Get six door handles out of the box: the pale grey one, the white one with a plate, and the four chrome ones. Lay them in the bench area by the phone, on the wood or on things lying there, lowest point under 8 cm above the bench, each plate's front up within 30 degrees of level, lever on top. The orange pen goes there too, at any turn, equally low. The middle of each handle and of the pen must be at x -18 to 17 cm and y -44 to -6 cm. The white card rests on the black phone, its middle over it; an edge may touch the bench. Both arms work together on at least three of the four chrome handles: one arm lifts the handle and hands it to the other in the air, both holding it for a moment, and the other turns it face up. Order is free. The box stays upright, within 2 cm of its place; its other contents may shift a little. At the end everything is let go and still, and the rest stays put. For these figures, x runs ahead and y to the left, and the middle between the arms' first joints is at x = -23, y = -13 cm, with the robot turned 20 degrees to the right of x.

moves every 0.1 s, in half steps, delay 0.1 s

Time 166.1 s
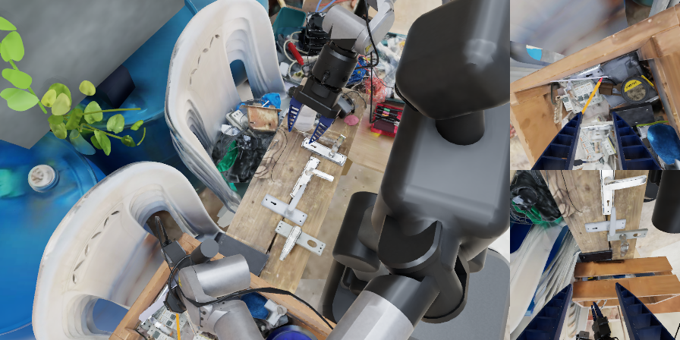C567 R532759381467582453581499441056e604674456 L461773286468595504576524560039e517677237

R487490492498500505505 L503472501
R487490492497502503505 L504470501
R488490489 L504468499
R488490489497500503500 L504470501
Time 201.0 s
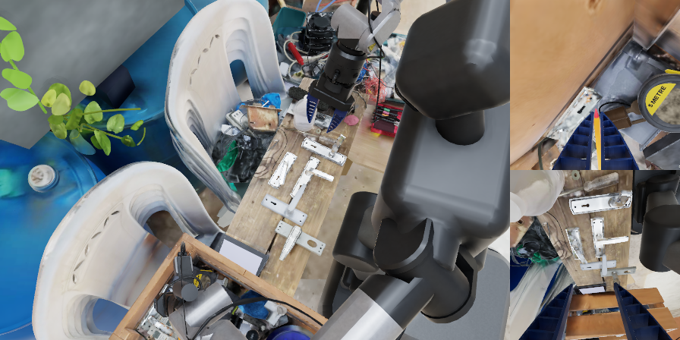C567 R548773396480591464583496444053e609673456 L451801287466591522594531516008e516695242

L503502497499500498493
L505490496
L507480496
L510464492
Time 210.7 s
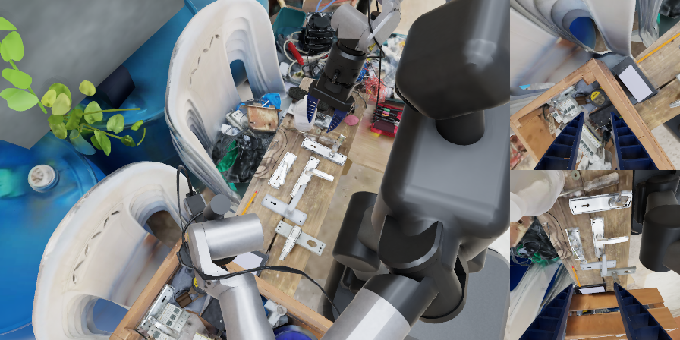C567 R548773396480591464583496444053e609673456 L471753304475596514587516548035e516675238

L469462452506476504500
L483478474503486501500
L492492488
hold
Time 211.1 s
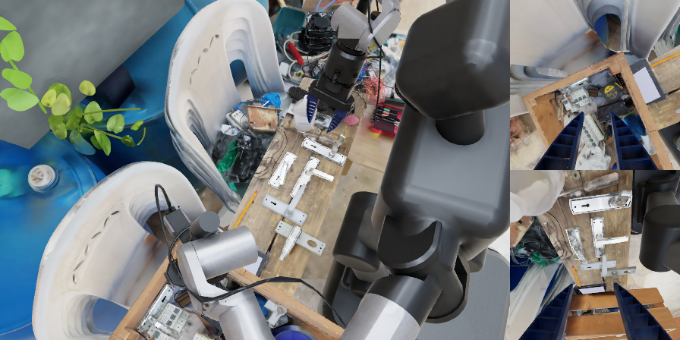C567 R548773396480591464583496444053e609673456 L467748298472595513581516557035e519670235

hold
hold
L491508499504498501500e501504497
L471532495511488501500e501518497
L446566478517476500500e501538496
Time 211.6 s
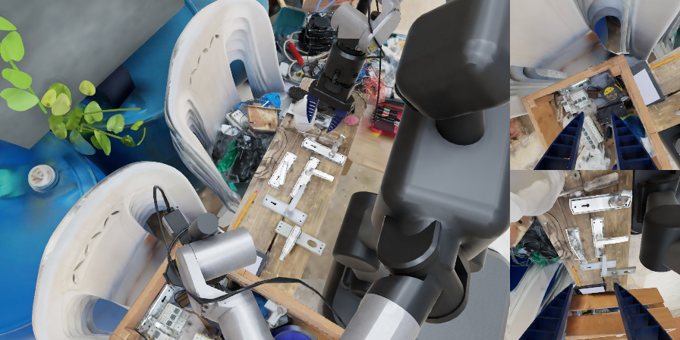C567 R548773396480591464583496444053e609673456 L464751298470594516579515560035e520673234

L430598456522466501500e506556494
L427618423522460501500e513566489
L439628396516460503500e521568487
L459622379510462505500e525560487
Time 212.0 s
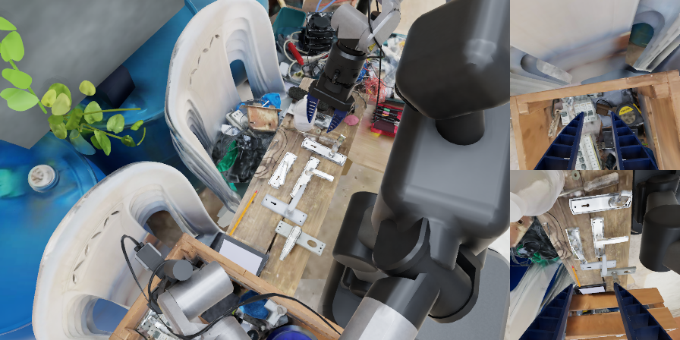C567 R548773396480591464583496444053e609673456 L449772285463590521561506579035e522683232

L481602388505468502500e525548487
L494566420501480502500e518530492
L500526468501492502500e509512497
L500504494
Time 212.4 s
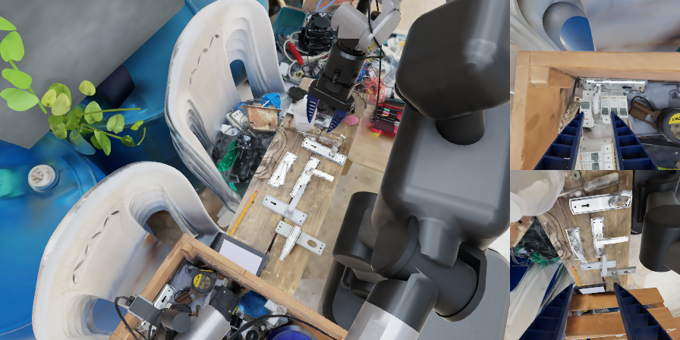C567 R548773396480591464583496444053e609673456 L446786269458589517547505588035e525691231

hold
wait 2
L494510502
L491522505498502501500
L490522508
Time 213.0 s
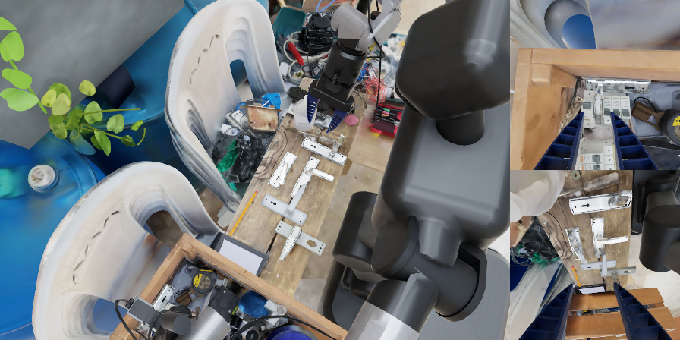C567 R548773396480591464583496444053e609673456 L445788270458589517548506588035e525692231

L491522505501502502500
L489524504
L491528505500502500500
L491522505
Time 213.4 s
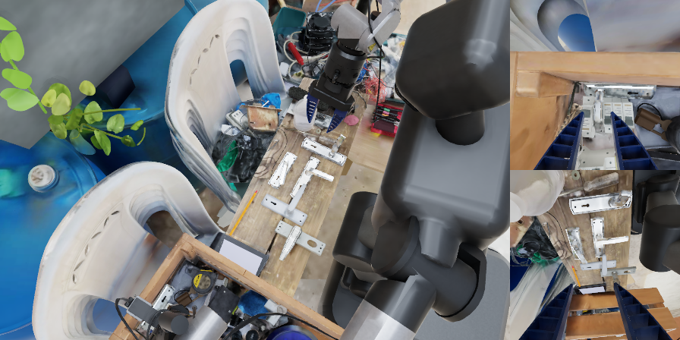C567 R548773396480591464583496444053e609673456 L443793271457589518549506587035e524697234

L489522506501502502500
L489524506
L492528507
L491520505
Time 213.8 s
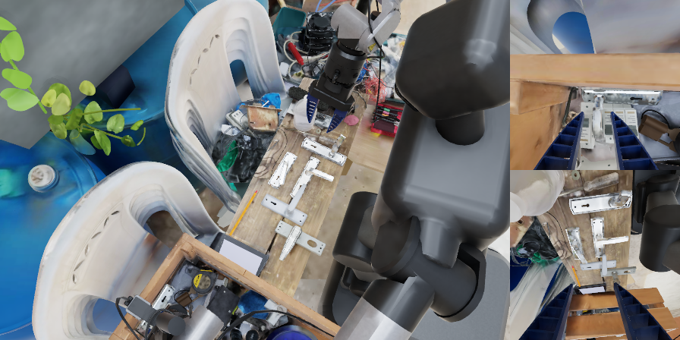C567 R548773396480591464583496444053e609673456 L441797272456588518550506587035e523701237

L491520505
L489522506498502501500
L494518506
L493512504
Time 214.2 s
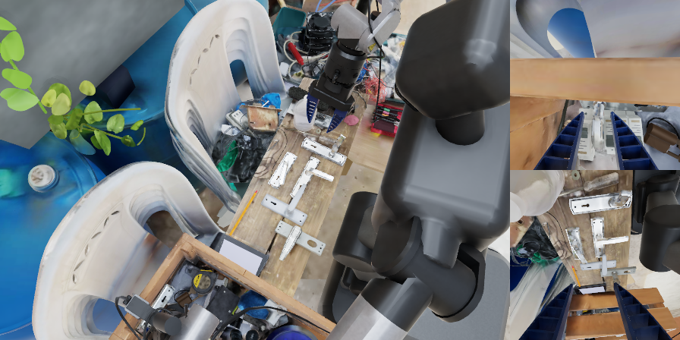C567 R548773396480591464583496444053e609673456 L439801273457588518550507586035e522704240

L492512503
L497510503500500500466
L499504503500500500466
L500502500500500500480
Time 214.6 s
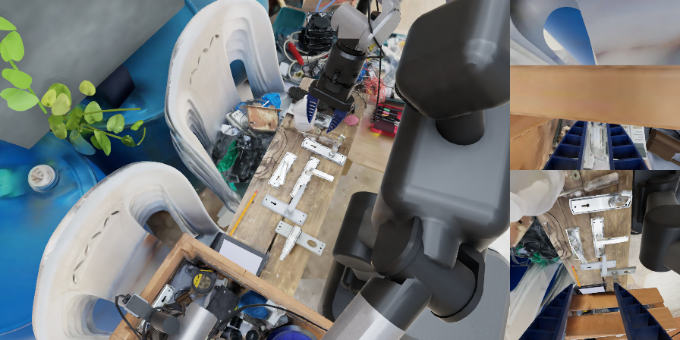C567 R548773396480591464583496444053e609673456 L438803273456588518550507586016e521706241

L500502500500500500486
L500502500500500500486
L500500500500500500486
L502490499
L504480499
L509462497
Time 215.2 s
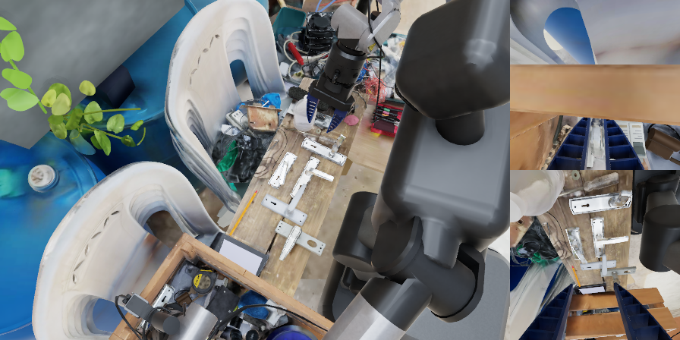C567 R548773396480591464583496444053e609673456 L439801273456588518550507586015e521703240

L513450495
L518434498
L523426499
L525412500
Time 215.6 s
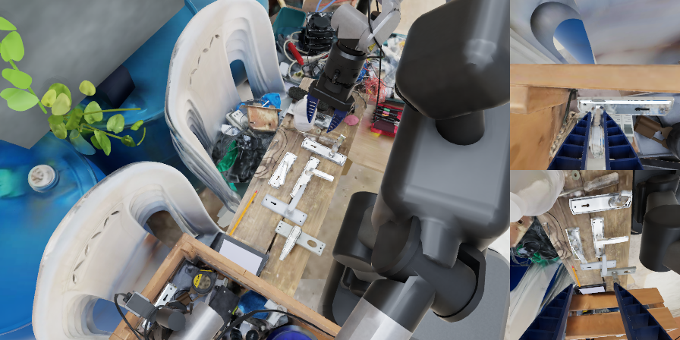C567 R548773396480591464583496444053e609673456 L443789273457588519550506586015e524694234

L530404502
L530398507
L530396509
L527398510
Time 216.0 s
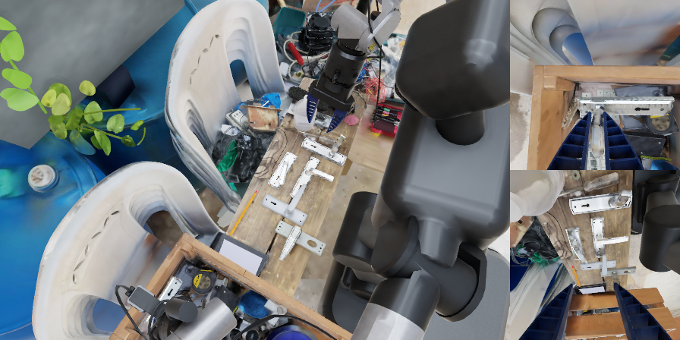C567 R548773396480591464583496444053e609673456 L449769274457588519550506586015e527678228

L524402509
L522418507
L516430505
L508460504
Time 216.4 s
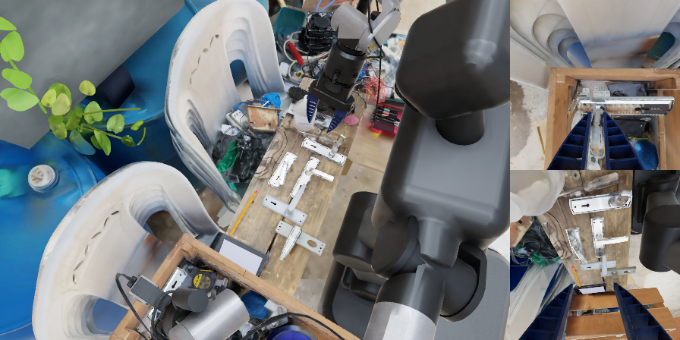C567 R548773396480591464583496444053e609673456 L454752276457588518550507586015e531665226

L501484502
hold
hold
hold
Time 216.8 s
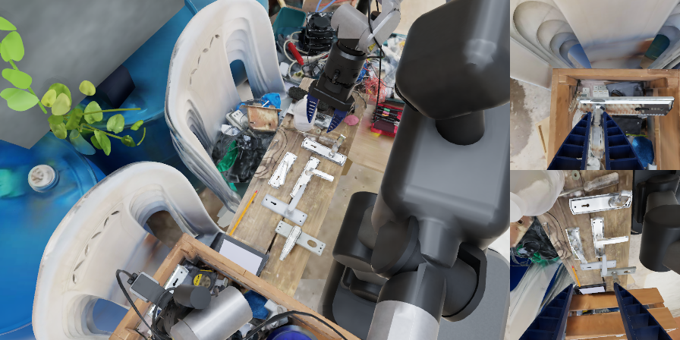C567 R548773396480591464583496444053e609673456 L454751276456588518550507586015e531663227

hold
L504504507499502498490e498504501
L524516532500506494490e490518501
L550532565499514485490e480538505
L575538595499524479490e468552513
L590534615494534477490e457560523
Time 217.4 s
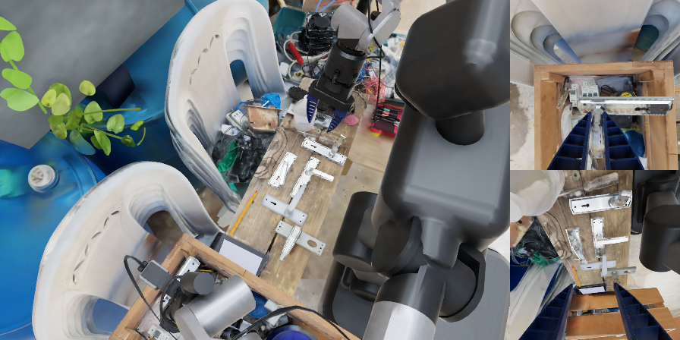C567 R548773396480591464583496444053e609673456 L463756287467592520558503581015e527668229

L602524624490542478490e445564538
L606510624486550484490e440560552
L601498609482554491490e437552564
L591486592480554496490e439540574
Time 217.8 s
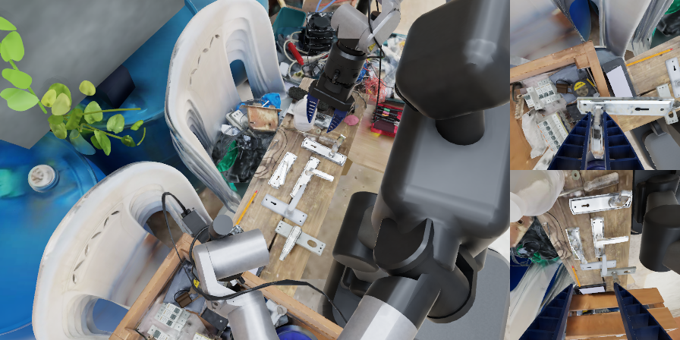C567 R548773396480591464583496444053e609673456 L485759309486597517582502558015e517679238

L575480571478550503490e446528576
L558476552479544507490e455516572
L540480535484534508490e467508558
L521486518490522508490e481502536
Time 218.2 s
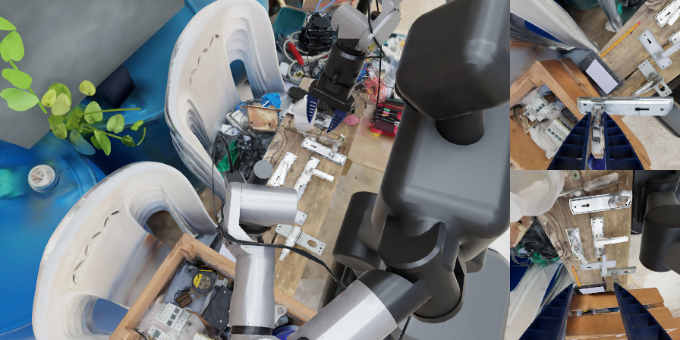C567 R548773396480591464583496444053e609673456 L497755320486599507595511530015e508684250

L509494508497510503490e492500513
hold
hold
hold
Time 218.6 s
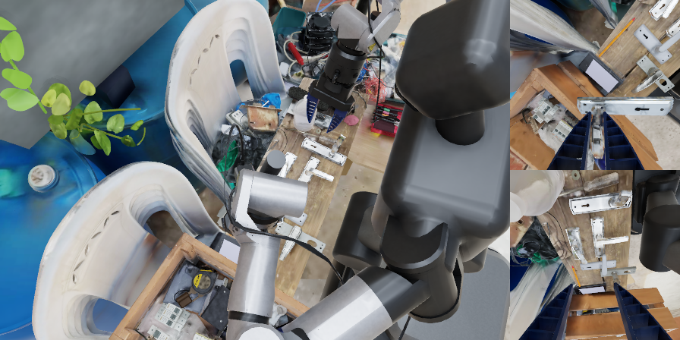C567 R548773396480591464583496444053e609673456 L498754321485599506596513526015e506685254

hold
L499508504499502498490e498506505
L495526516499508496490e493518517
L493554530496516493490e490534533
L497580539493524492490e487548549
L500602542490532491490e491558560
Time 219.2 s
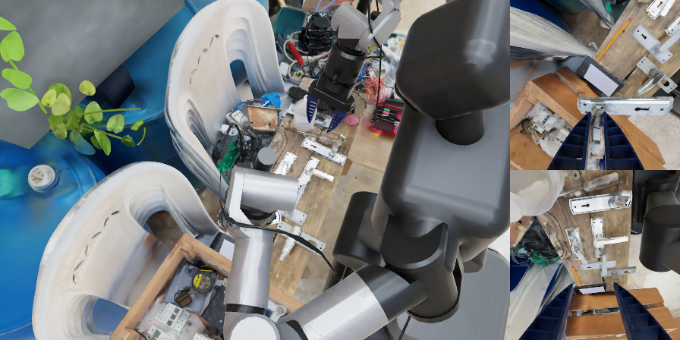C567 R548773396480591464583496444053e609673456 L496764327489599505598510514015e505691260

L503618541486538490490e496564569
L508630535485542493490e501566576
L514632529484546495490e509564575
L517626518480546498490e515560575
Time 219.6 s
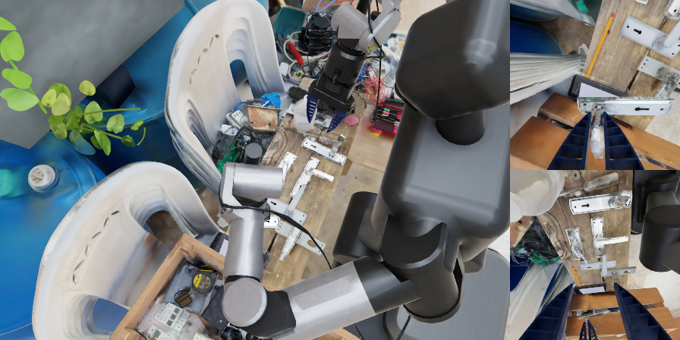C567 R548773396480591464583496444053e609673456 L497789334494600498598506482015e505703273

L517612513481546500490e518552572
L516592509484540501490e521542561
L512568504486532503490e518532547
L507540502492520501490e512520528
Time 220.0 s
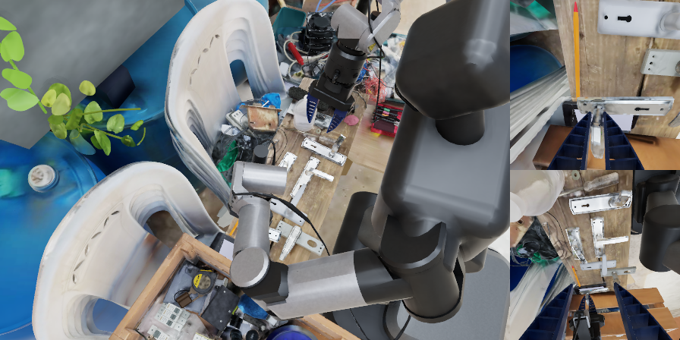C567 R548773396480591464583496444053e609673456 L499808337491599488589503454015e507711285

L504516499496508499490e506508511
hold
hold
hold
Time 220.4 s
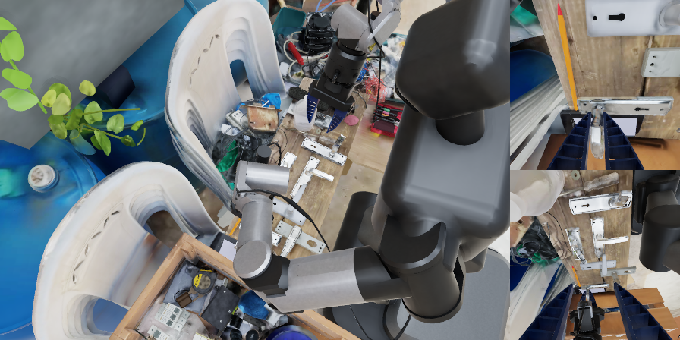C567 R548773396480591464583496444053e609673456 L500810337491599487587502451015e509713288

hold
L500508500
L500514500
L502520499
L502522499
L502524499
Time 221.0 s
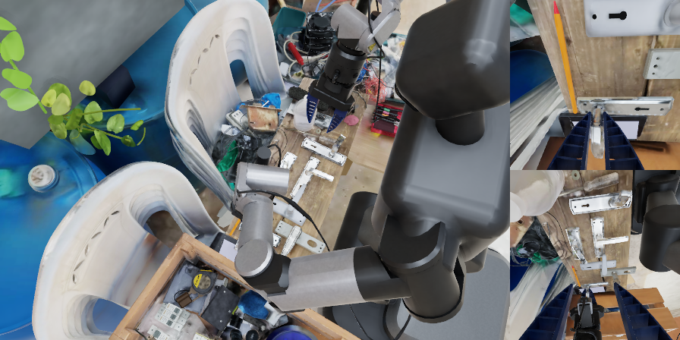C567 R548773396480591464583496444053e609673456 L500813337490599487587502451015e510715288

L503524501
L502522499
L502518499
L500510500501498502516
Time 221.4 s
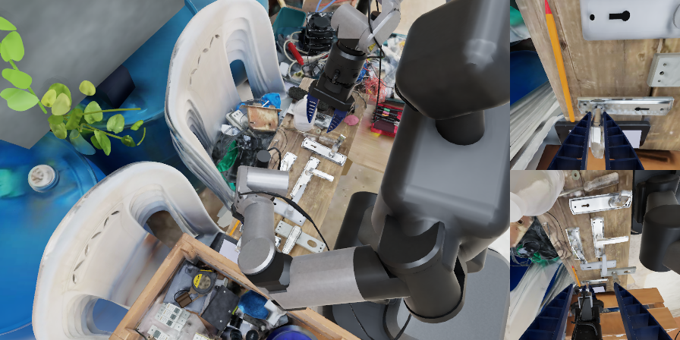C567 R548773396480591464583496444053e609673456 L500817337490599486587502451015e511716289

L501504502503500501516
L503502501502500499513
hold
hold
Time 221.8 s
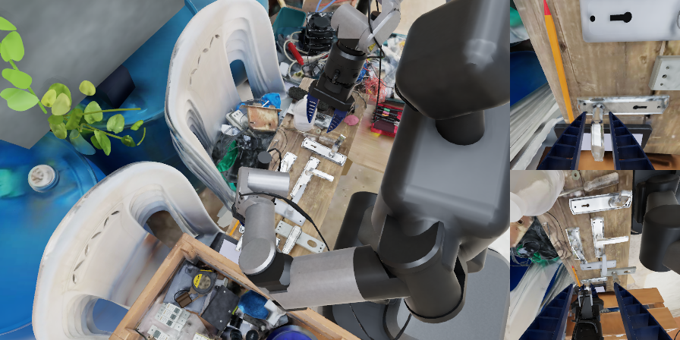C567 R548773396480591464583496444053e609673456 L500818337490599487587503451030e511717289

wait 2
L501484502
L501470504
L501450508
L503438508
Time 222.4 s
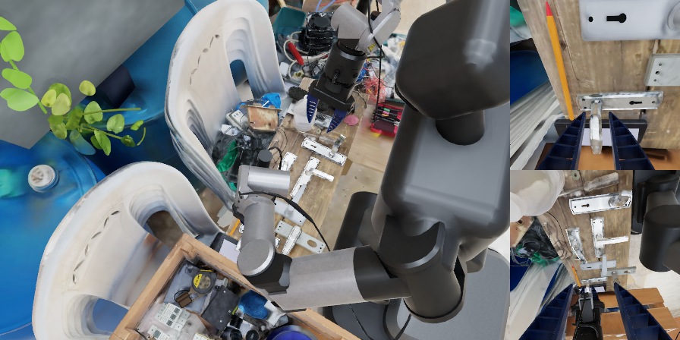C567 R548773396480591464583496444053e609673456 L501813337491599487587502451030e510714288

L501420508
L498410507
L496408508
L496410506
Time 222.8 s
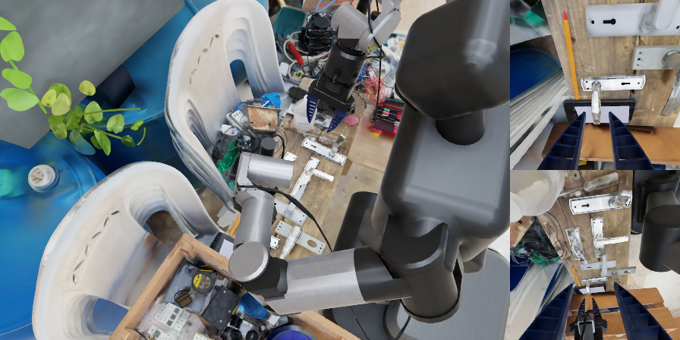C567 R548773396480591464583496444053e609673456 L502796338491599487587502451030e506707286

L495420504
L495430504
L497462503
L497486503
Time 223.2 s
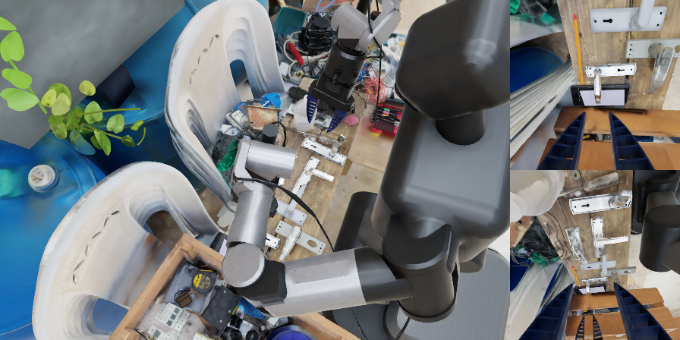C567 R548773396480591464583496444053e609673456 L501783338490599487587502451030e503702284

hold
hold
hold
hold
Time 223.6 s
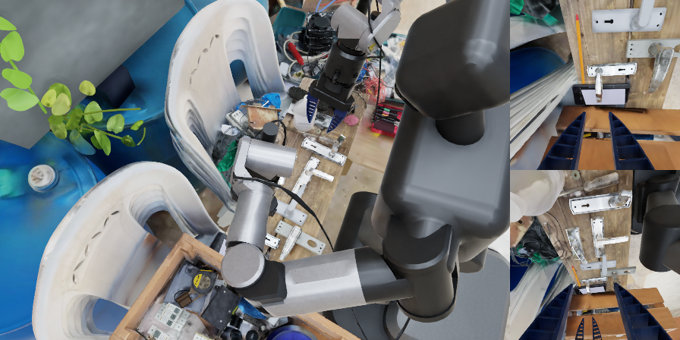C567 R548773396480591464583496444053e609673456 L501783338490599487587502451030e503701284

hold
hold
hold
hold
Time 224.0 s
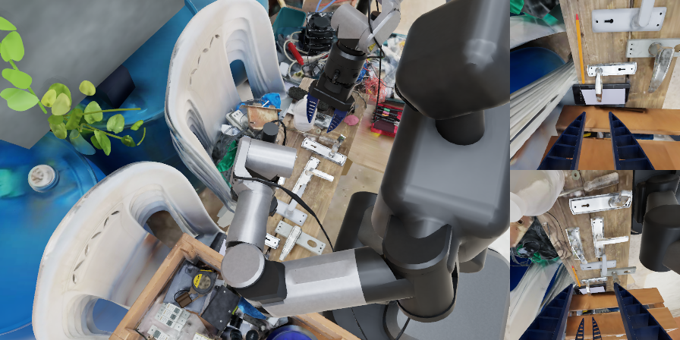C567 R548773396480591464583496444053e609673456 L501783338490599487587502451030e503701284

hold
hold
hold
hold
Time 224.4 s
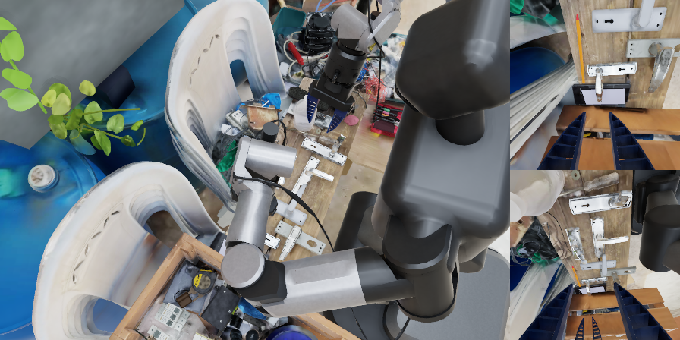C567 R548773396480591464583496444053e609673456 L501783338490599487587502451030e503701284

done
